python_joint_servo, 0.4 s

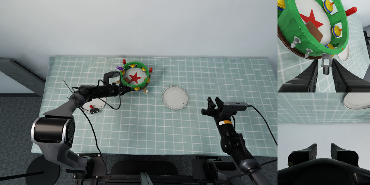R joints 1 58 -12 7 -19 -6, 293 -295 171, 92 0 -39, 0 100 0, 29. L joints -3 103 -50 -86 48 68, 364 119 112, 35 -74 -57, -23 -66 72, 23. Camera 36 50 851, 39 1 -92, 2 -100 0
right.servo_j([0.013, 1.007, -0.205, 0.118, -0.338, -0.096])
right.gripper.move(0.029)
left.servo_j([-0.060, 1.794, -0.867, -1.496, 0.845, 1.180])
left.gripper.move(0.023)

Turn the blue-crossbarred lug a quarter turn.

right.gripper.move(0.030)
left.servo_j([-0.061, 1.790, -0.865, -1.499, 0.847, 1.180])
left.gripper.move(0.000)
